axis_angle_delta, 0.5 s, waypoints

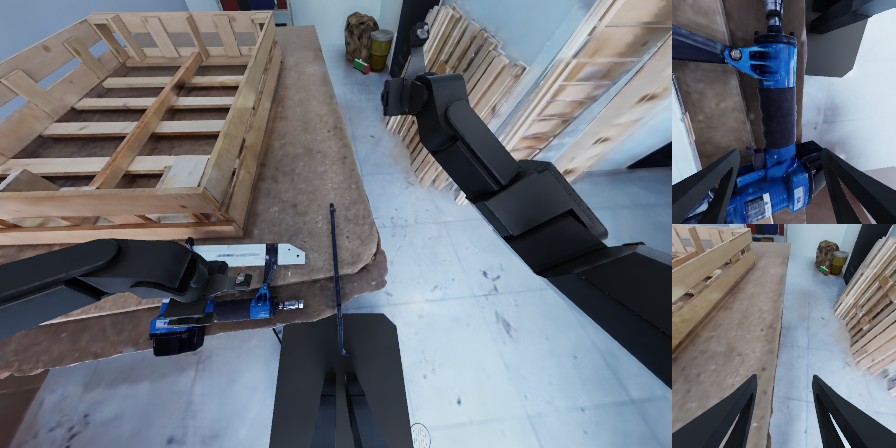R 721 -119 303, 88 19 -43, 22 -98 1, 50. L 277 284 104, -14 -1 -99, -99 -8 14, 72. Base. Camera 218 24 549, 50 0 -87, 0 -100 0

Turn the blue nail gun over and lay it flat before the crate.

right gripper: 5.0
left position: -0.1 0.2 0.0; rotation: 0.49 0.82 0.31 0.4; gripper: 7.4
